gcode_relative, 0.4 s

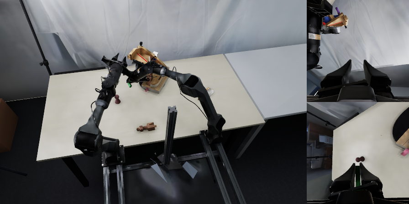R 395 140 186, 34 57 -75, 8 -81 -59, 11. L 326 170 432, 95 -33 0, 28 80 53, 31. Camera -560 166 1146, 62 -12 -78, -18 -98 0

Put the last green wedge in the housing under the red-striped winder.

T1 G91 G1 X4.3 Y-5.1 Z29.0 A5.5 B4.6 C-5.4 S0.0
T2 G91 G1 X-8.4 Y-19.1 Z-34.4 A9.3 B2.3 C2.8 S30.1
